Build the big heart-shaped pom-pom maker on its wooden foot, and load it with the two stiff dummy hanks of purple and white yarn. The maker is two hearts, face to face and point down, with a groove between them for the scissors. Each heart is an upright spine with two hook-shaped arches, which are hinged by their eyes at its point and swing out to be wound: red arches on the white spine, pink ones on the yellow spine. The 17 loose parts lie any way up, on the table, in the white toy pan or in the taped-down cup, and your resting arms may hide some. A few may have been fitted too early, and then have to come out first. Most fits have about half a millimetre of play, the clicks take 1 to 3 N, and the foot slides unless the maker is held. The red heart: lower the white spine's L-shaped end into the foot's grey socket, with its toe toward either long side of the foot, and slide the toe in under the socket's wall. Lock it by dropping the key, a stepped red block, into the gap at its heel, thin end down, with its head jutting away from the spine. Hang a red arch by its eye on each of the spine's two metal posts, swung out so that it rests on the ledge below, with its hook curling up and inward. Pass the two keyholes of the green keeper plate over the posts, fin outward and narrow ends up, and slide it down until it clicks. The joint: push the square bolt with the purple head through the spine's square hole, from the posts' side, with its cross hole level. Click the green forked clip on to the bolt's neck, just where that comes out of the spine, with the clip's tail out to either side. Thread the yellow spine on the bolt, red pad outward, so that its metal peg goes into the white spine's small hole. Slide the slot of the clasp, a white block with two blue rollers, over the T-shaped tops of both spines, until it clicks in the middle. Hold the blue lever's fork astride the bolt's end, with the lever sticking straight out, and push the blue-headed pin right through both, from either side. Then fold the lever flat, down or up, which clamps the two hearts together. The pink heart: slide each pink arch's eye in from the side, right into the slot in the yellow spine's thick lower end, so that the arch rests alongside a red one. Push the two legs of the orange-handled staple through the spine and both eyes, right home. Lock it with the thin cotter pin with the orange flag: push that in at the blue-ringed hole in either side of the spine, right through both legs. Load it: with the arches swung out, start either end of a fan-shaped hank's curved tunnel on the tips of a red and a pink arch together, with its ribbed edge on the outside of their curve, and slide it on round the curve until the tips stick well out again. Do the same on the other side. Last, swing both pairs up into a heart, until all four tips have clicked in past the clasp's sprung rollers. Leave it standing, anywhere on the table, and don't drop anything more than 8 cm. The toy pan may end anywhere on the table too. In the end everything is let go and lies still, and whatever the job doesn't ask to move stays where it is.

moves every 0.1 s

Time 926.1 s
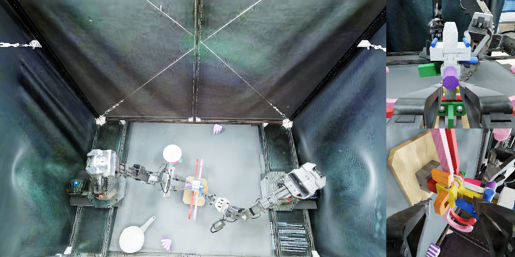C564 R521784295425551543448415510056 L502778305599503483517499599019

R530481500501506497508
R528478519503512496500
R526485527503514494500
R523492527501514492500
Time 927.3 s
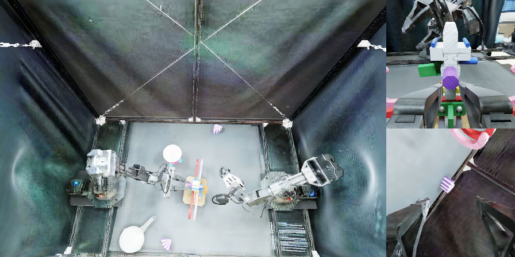C564 R544771325467560573440427533060 L502778305598503483517500599019

R514510511494508487500
R517512516492511485500
R517513516491511485500
R515514513489510485500
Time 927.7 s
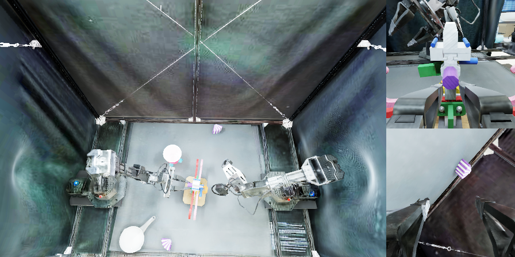C564 R551772334487568572436439546060 L502778305598503483517500599019

R513516511488510486500
R509518511486509486500
R506518511485508487500
R502519512483508489500
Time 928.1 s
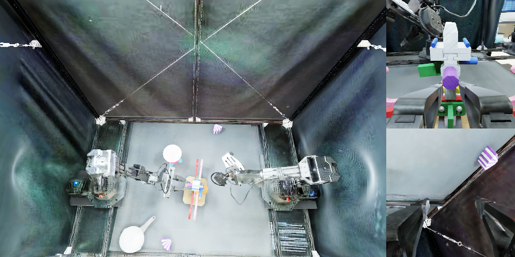C564 R559775342511579560436459565060 L502778305598503483517499599019

R500520513482508490500
R494521515480507493500
R490522517480507495500
R485522522480507499500
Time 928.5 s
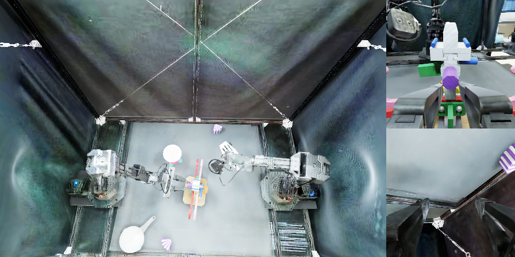C564 R560780351525588540443480580060 L502778305598503483517499599019

R481522525480506501500
R482519517485503502500
R480519517488502504500
R475520520488500505500
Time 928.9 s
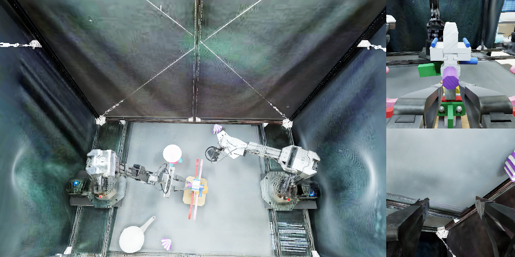C564 R558784361526594523449493586060 L502778305598503483517499599019

R475522525487501506500
R476520529489501507500
R474520530491501508500
R473520529491500509500
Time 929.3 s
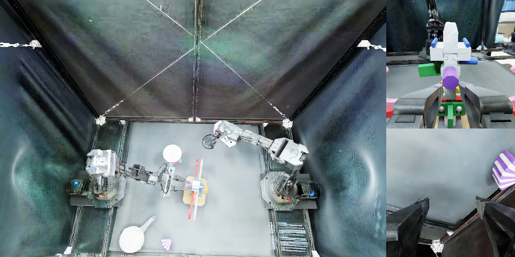C564 R554788374520597510454500589060 L502778305598503483517499599019

R473521530493499510500
R474521530494500510500
R473520529495499510500
R477516516496498507500
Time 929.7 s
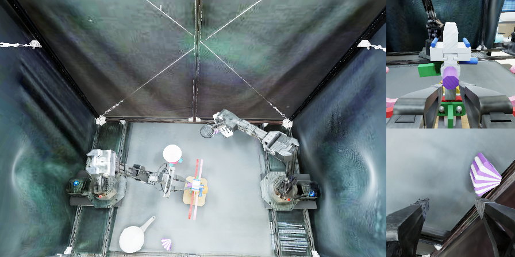C564 R550792387511599504457501590060 L502778305598503483517499599019

R478514513498498506500
R477513513498498506500
R477514512498497506500
R480513509498498506500
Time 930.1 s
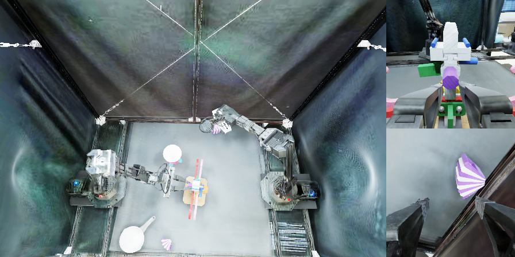C564 R548794393507600502457501590060 L502778305598503483517499599019

R481511507499497505500
R480511504499497505500
R480510503500497505500
R481510502500497504500
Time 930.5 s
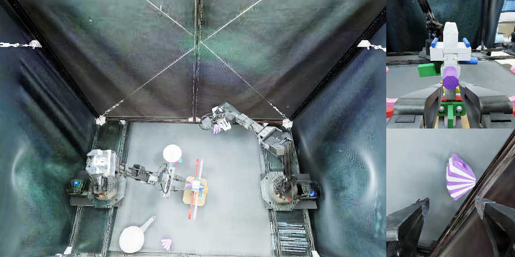C564 R547796397504600502458500591060 L502778305598503483517499599019

R481510500499497504500
R482510500499497504500
R482509501499497504500
R482509500499497503500
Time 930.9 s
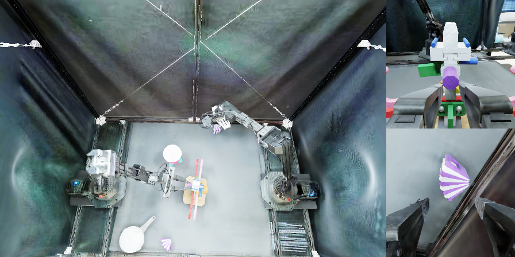C564 R546796399502600501458499591060 L502778305598503483517499599019

R483507497500497503500
R483507494500497503500
R483508493499496502500
R484508492499496502500
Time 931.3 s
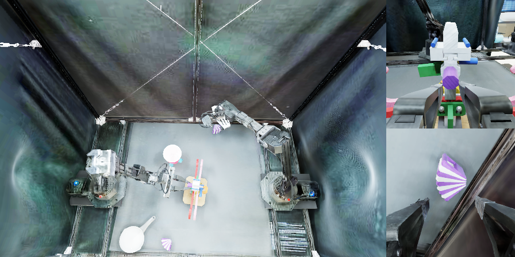C564 R546797400501600502458499591060 L502778305598503483517499599019

R484507493500497502500
R484507493500497502500
R484507493499497502500
R484507493499497502500
R484507493500497502500
R484507493500497502500
R484507493499497502500
R484507493499497502500
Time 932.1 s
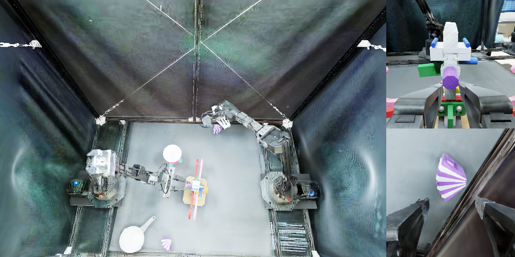C564 R546797400502600502458499591060 L502778305598503483517499599019

R484507493500497502500
R484507493500497503500
R483507493500497503500
R484507492499497502500
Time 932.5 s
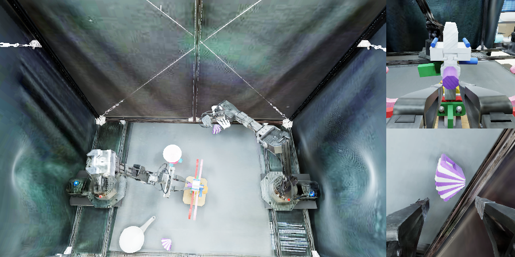C564 R546797400501600502458499591060 L502778305598503483517499599019

R485506491499497502500
R481514490498497502500
R477522488498496501500
R474527487498496501500
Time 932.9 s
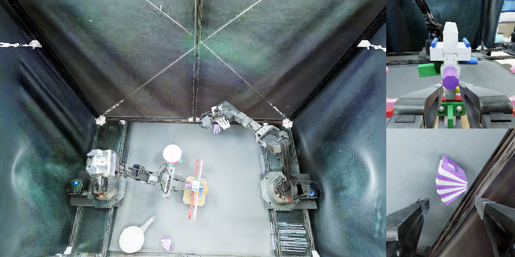C564 R546799400502600501458500591060 L502778305598503483517499599019

R472525486498496501500
R472520487499496502500
R475518488499496502500
R478517490500497503500
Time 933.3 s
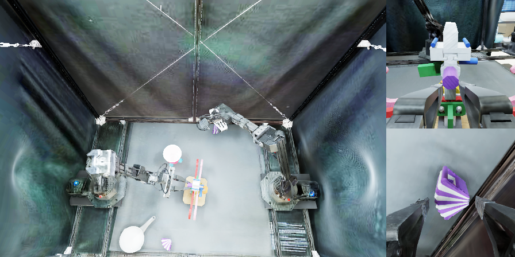C564 R543804399503600500457502590060 L502778305598503483517499599019

R480517490499497503500
R482517489499497502500
R483518488499497501500
R484518488499497501500
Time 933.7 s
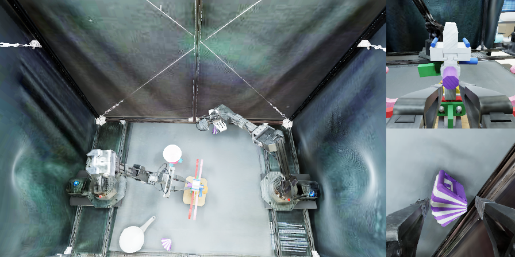C564 R542807400502600500457501590060 L502778305598503483517499599019

R483518487499497502500
R483515487499496502500
R484512487499497501500
R484511487499497501500
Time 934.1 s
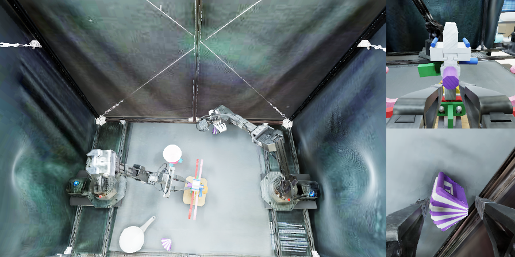C564 R543809400502600500458501591060 L502778305598503483517499599019

R484510487499497501500
R483510487499496502500
R484510487498496501500
R483510486498496501500
R483510487499496502500
R482508488499497502500
R483508488499497502500
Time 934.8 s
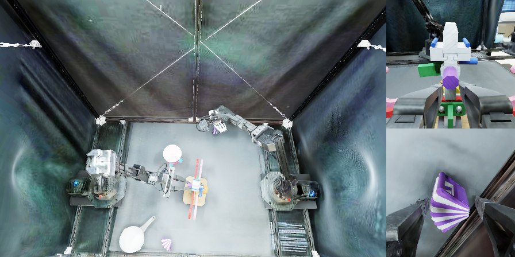C564 R543809400502600500458501591060 L502778305598503483517499599019

R483508488499496502500
R482508488499496502500
R483508487499496502500
R483508488499496502500
R482508488499496502500
R483508488499496502500
R483508488499497502500
R483508489499497502500
R483508488499496501500
R483508488499497502500
R483508489499497502500
R483508489499496502500
R483508489500496502500
R483508489499497502500
R483508489499496502500
R483508488499496501500
R483508488499496501500
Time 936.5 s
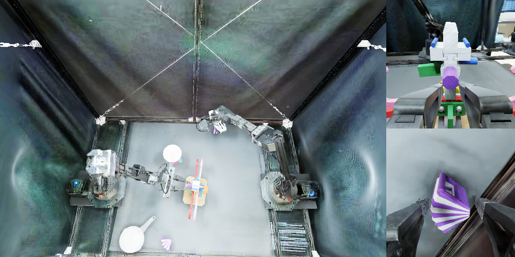C564 R543809399502600500458501591060 L502778305598503483517499599019

R483508489499496502500
R482508489500496502500
R483508489500497502500
R500500500500500500500
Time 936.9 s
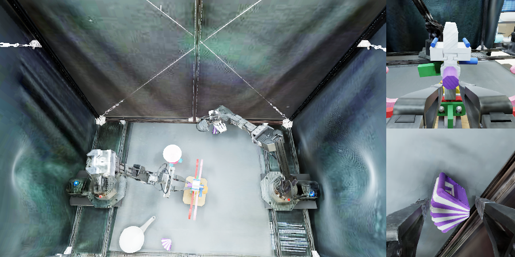C564 R543809399503600500458501591060 L502778305598503483517499599019

R500500500
R496501499
R489501496
R487501497501498503500
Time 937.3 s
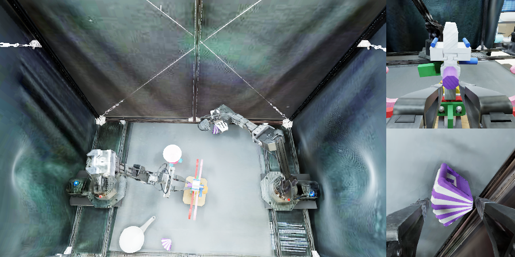C564 R546809400504600498459503591060 L502778305598503483517499599019

R487501497502498503500
R484501495502497503500
R481501494502496504500
R480501493502496504500
R478501492501495505500
R476501490501494505500
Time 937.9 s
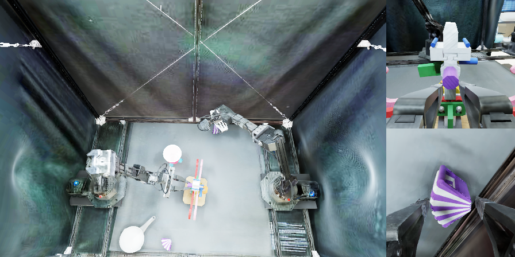C564 R545809400503600499458502591060 L502778305598503483517499599019

R476501489501494505500
R478501490501495504500
R481501490501496503500
R482501489501496503500
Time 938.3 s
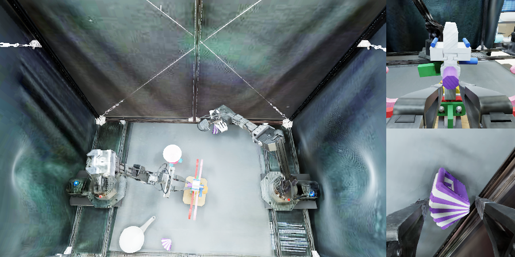C564 R544809400502600500457501590060 L502778305598503483517499599019

R481501489501496503500
R482501490501496503500
R482501489500496503500
R482501490500496503500
R481500490501496503500
R481500490501496503500
R481500490501496503500
R482501490500496502500
R482501489500496503500
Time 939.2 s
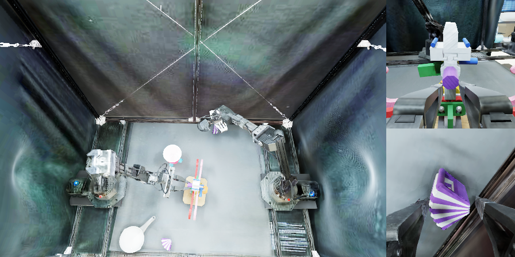C564 R544809400501600500457501590060 L502778305598503483517499599019

R481500490501496503500
R482501490501496503500
R481500490501496503500
R500500500500500500500
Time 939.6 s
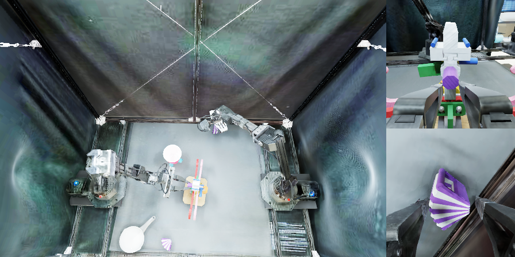C564 R544809400502600500457501590060 L502778305598503483517499599019

hold
R497501499
R492501498
R491500499
R491501499
R488501497500498504500
